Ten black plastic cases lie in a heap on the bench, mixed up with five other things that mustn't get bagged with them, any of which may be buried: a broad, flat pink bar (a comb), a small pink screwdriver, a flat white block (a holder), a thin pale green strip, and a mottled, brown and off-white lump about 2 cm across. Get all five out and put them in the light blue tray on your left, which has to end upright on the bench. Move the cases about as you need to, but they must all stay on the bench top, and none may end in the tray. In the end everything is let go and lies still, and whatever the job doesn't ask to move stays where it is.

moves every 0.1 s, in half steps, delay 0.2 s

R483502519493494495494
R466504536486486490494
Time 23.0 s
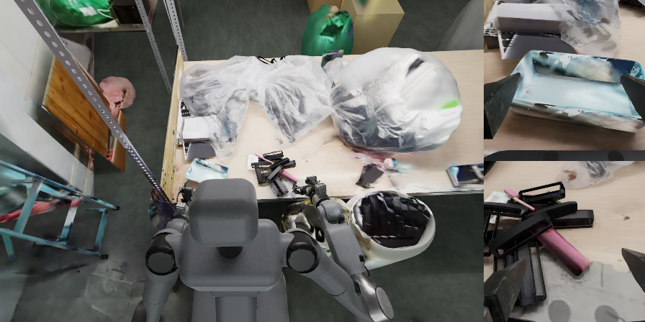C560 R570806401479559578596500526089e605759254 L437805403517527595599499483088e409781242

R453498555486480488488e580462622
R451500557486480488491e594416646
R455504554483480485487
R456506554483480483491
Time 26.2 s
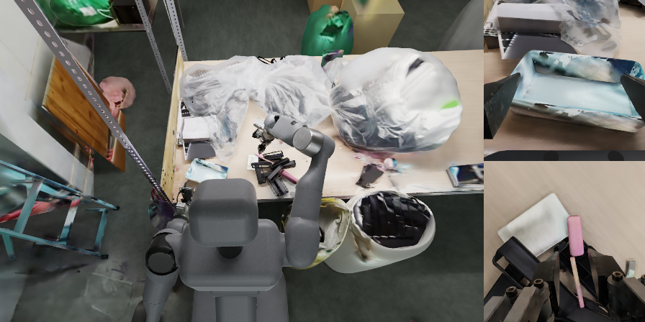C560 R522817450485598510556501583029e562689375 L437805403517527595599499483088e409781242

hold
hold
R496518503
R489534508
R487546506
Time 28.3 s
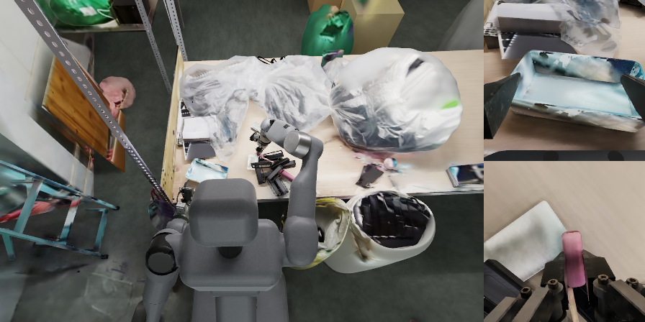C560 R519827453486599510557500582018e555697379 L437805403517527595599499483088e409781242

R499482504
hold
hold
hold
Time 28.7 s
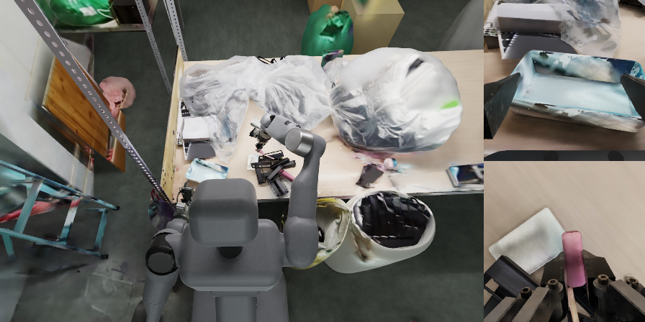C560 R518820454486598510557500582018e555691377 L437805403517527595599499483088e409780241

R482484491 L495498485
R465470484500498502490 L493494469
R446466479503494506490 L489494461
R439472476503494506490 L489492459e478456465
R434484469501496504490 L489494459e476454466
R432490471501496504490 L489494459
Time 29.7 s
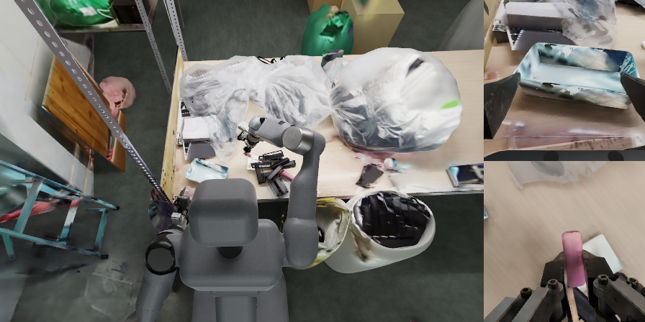C560 R499815445481598511554501584018e553685376 L434803390517527595599499483088e406768230

R432496469501494504490
R432496471503494506490
R432494471503496506490
R431494467501496504490 Le488496502
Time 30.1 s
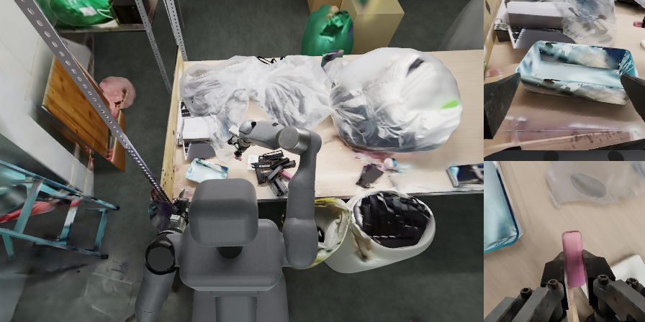C560 R486815439478597511551502586018e549685376 L433803388517527595599499483088e406765228

R432496469503494504490 Le488496502
R432496469503494504490
R431496467501496504490
R432496469501496504490
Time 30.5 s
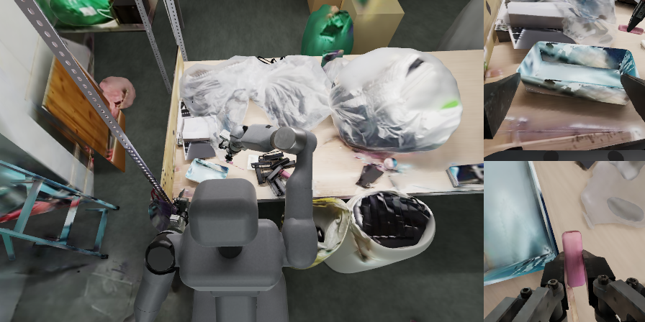C560 R473814433475596512549502587018e545684376 L433803388517527595599499483088e405765229

R432498469503496504490e489516506
R431500467503496504490e491522508
R428500461499494506490
R431498465501494506490
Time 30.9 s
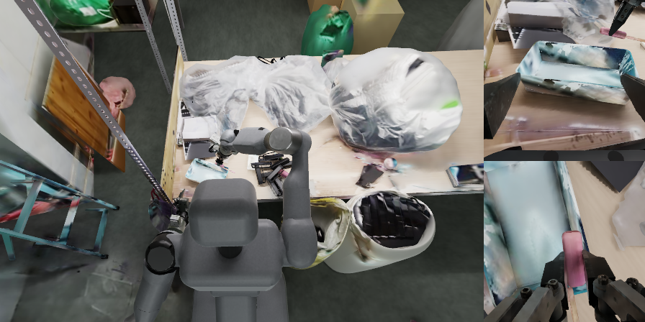C560 R460813427473595513547502588018e541686377 L433803388517527595599499483088e405765229

R432500469501496504490
R431500465501496504490
R441520474e486542513
R451538476501496504490
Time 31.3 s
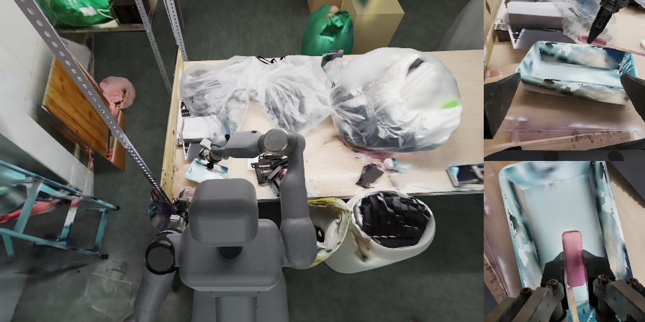C560 R449813422469594512545503589018e537688377 L433803388517527595599499483088e404765229

R471532483
R486532492
R495534505
R498540500
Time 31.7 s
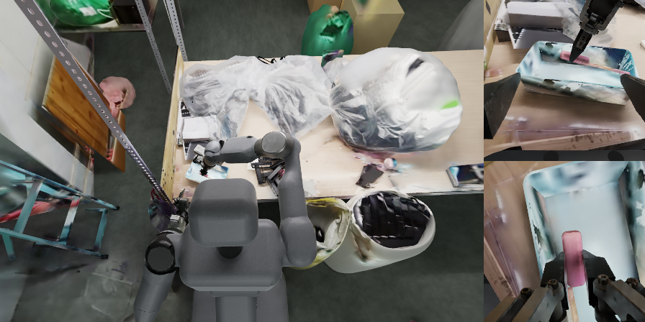C560 R440819416467594511542504591018e536697380 L433803388517527595599499483088e404765229

R498528500
R498522502
R497520505
R498518502
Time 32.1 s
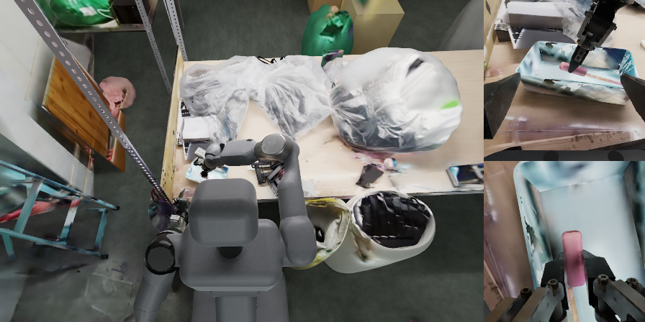C560 R440825417467594512542503591018e536703381 L433803388517527595599499483088e404765229

R498516502
R499514504
R499514504
R497514505
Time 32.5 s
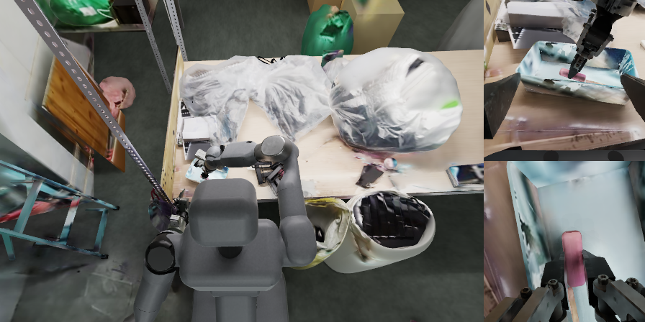C560 R440829417467594512542504591018e536707381 L433803388517527595599499483088e404765229

R496508503500502500514
R498502502500502500512
R498498502502500500510
hold
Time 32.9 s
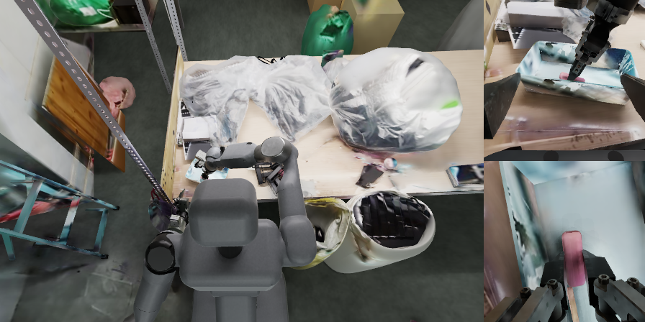C560 R440831417467594512543504590022e536709381 L433803388517527595599499483088e404765229

hold
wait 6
R500476502
R502450502
R520438509500498498500
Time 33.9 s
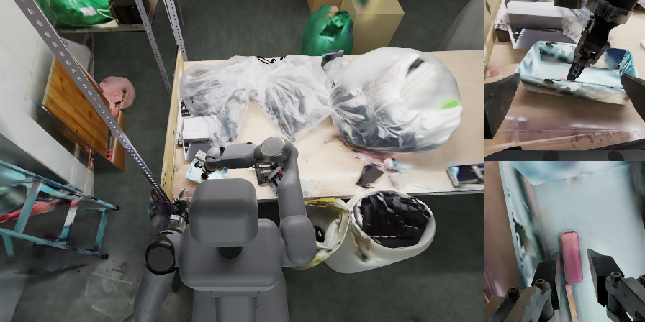C560 R440831417468594512543503590028e536708381 L433803388517527595599499483088e404765229

R537440514501496496500
R554458521503494493500
R565474521505492491500
R573488522504494487505
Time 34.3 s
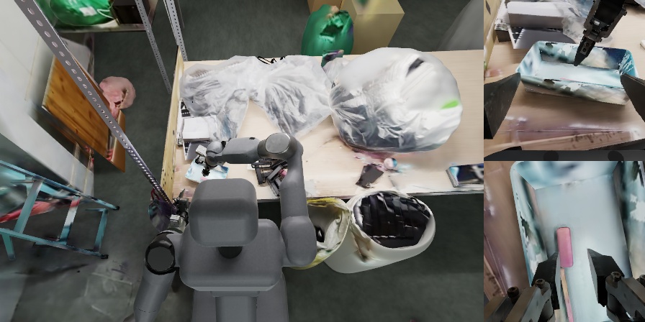C560 R444820418469594512540501592028e539701380 L433803388517527595599499483088e404765229

R575490522502494487505e512454488
R573492522502492489506e510454488
R578494527506492489500
R577498523504494489500
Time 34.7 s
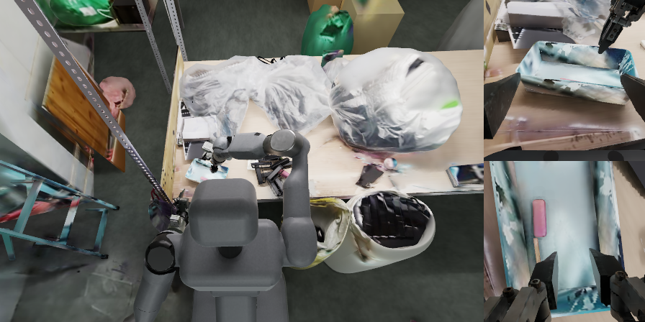C560 R457817422475596512535497594033e544693379 L433803388517527595599499483088e404765229

R576500519502494489500
R575500522502492489500e509470490
R575500522502492489500e504470489
R577502523504494487505
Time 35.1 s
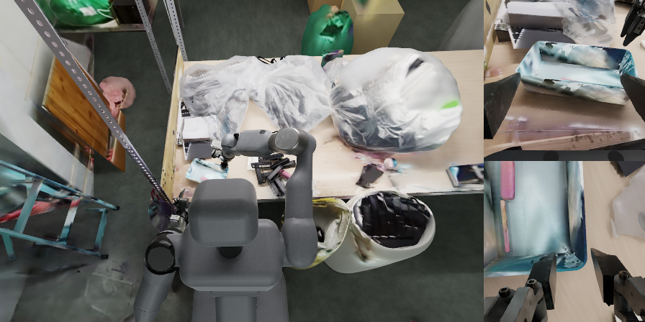C560 R471816426481597514528492596035e547688377 L433803388517527595599499483088e404765229

R575502522504494487505
R574502520504492489506
R575502522502492489500
R576502519502494489500
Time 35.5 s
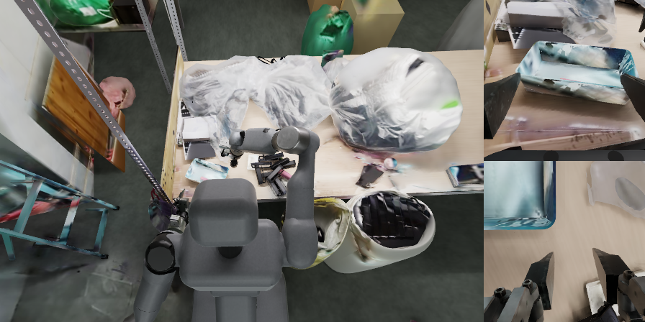C560 R483817430487598516522487597039e548684376 L433803388517527595599499483088e404765229

R575500524504494489500
R577500521502494489500
R576502519502494489500
R575502522504494489506
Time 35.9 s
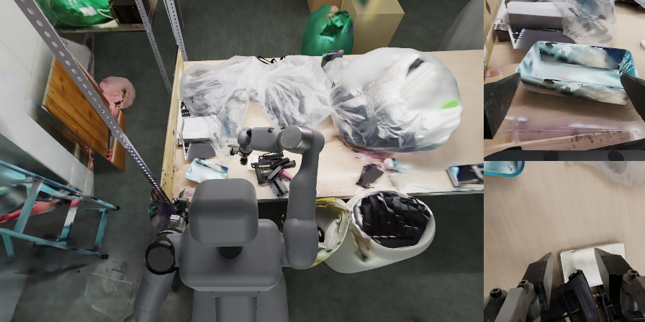C560 R498817435494598518514483598042e551681374 L433803388517527595599499483088e404765229

R575500522504494489506
R574502520502494489506
R576502519502494489500
R577500521502494489500e528504497
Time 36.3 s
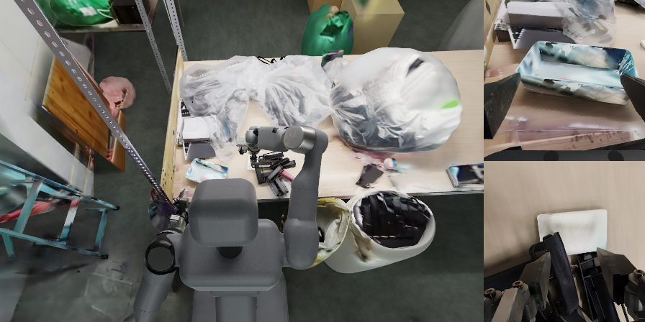C560 R512817439500598521507480598047e554679373 L433803388517527595599499483088e404765229

R577500523502494489500e532506497
R573502522502494489500
R572504518502494489500
R548504510501498494500
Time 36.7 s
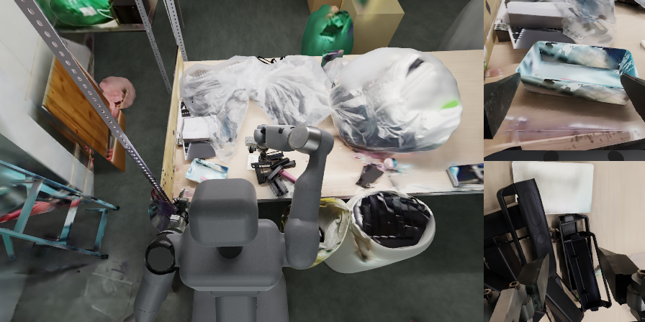C560 R525817443505597523500477597049e558679372 L433803388517527595599499483088e404765229

R545500513503498493506
R545500515503496493506e522506496
R551500514501496494500e526508498
R529502505
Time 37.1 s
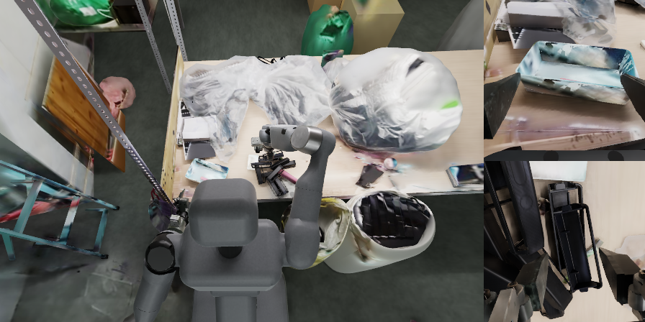C560 R534818446510597524495476597050e559679372 L433803388517527595599499483088e404765229

R523502504502500498500
R525504506
R527504504499500496500
R523502504499498496500
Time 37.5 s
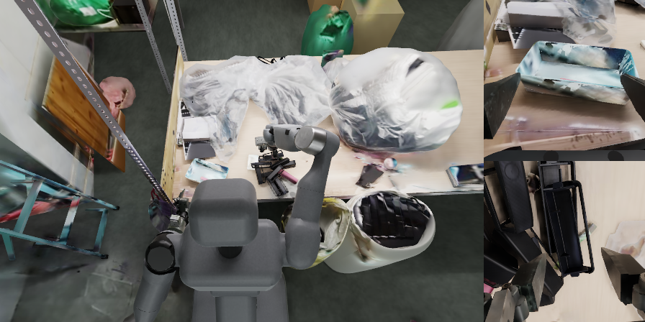C560 R541817448512596526491475596055e562680371 L433803388517527595599499483088e404765229

R521502505
R521502503502500498500
R523502504501500496500
R521502503
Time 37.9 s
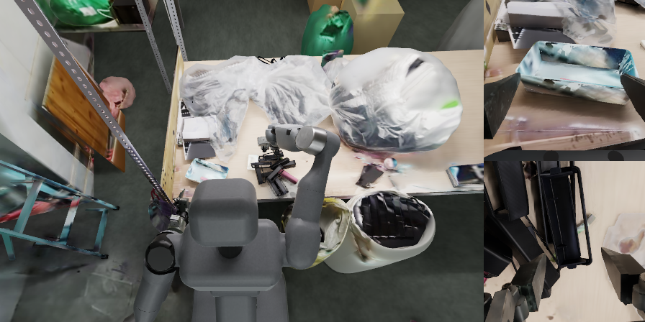C560 R545817449513595527489474596055e563680371 L433803388517527595599499483088e404765229

R514502502e514506500
R508500501e514506500
R502502498
hold
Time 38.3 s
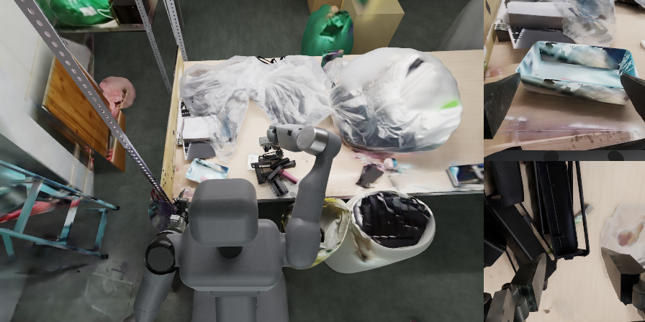C560 R548817450515595528488474596055e564680371 L433803388517527595599499483088e404765229

R504502499
R504502499
R504502499
hold
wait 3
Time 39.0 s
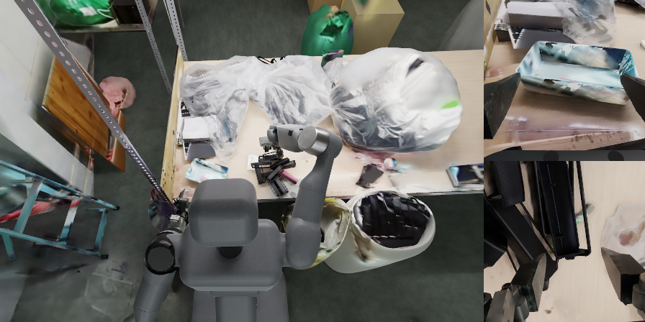C560 R548818450515595527489474596055e565681371 L433803388517527595599499483088e404765229

R503514504
R506528509
R506538509
R504536510
R504534510
R504534511
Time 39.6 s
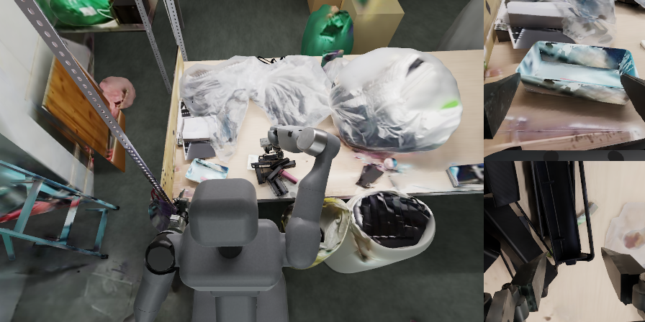C560 R549822451515595527489475596055e565684373 L433803388517527595599499483088e404765229

R504528510e509530507
R501522506e511524504
R496510503500500502460
R498504500500500500460
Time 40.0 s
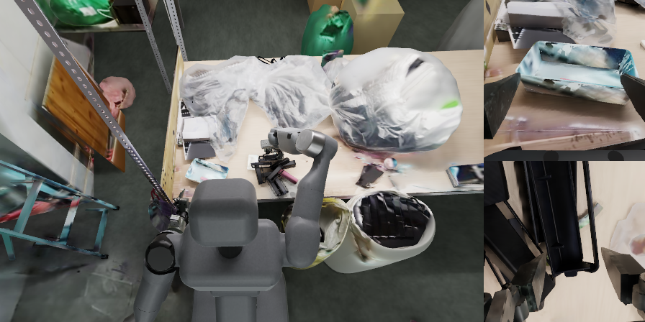C560 R550829453515595527489474596055e565690375 L433803388517527595599499483088e404765229

R498500500500500500460
R498498500500500500460
R496500501500500500460
R496500501500500500460
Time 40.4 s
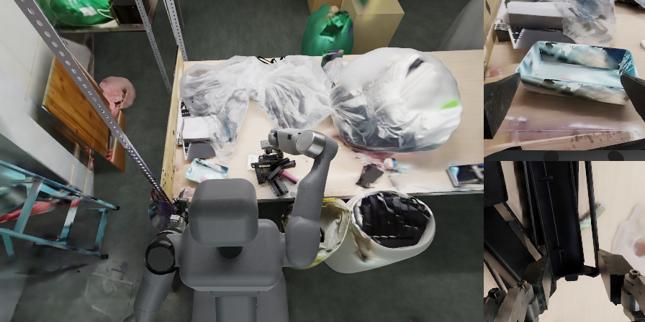C560 R550830453515595527489474596043e565692375 L433803388517527595599499483088e404765229

R498486498
R499472496
R502460500
R506456501
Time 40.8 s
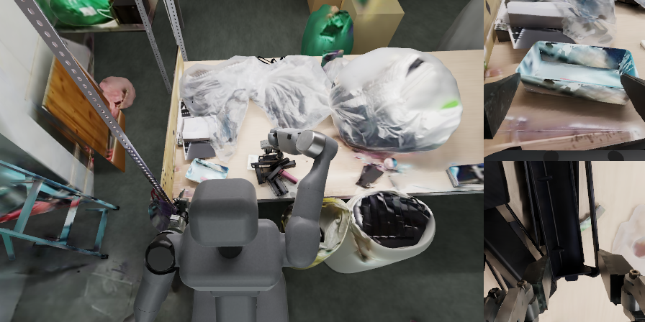C560 R550828452515595527489475596043e565691374 L433803388517527595599499483088e404765229

R511450504
R515444508
R512462508e516482487
R507484505e513496494
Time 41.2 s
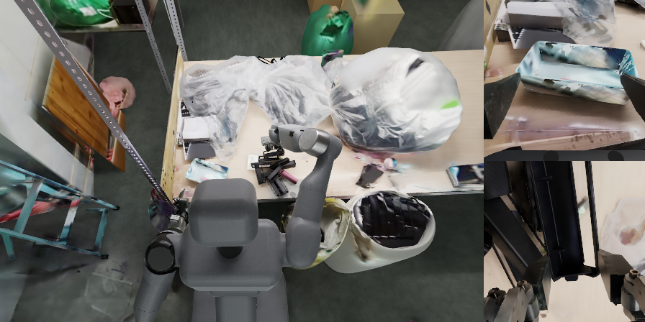C560 R551820453515595527489475596043e567685372 L433803388517527595599499483088e404765229

R498500498
R497502496
hold
hold
